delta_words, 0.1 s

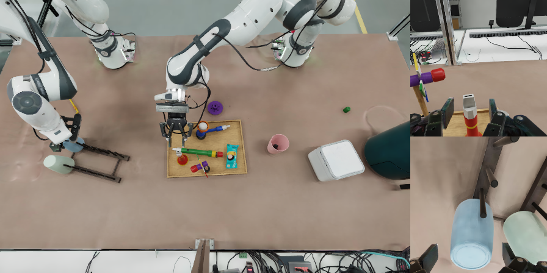R -658 819 291, -36 93 0, 4 2 -100, 84. L -134 767 242, -2 41 -91, -100 2 3, 49. Camera 933, -2 94 34, 100 2 0

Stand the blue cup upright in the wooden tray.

R left 2 down 5 near 1 tipaway 0 close 1 L right 0 close 1
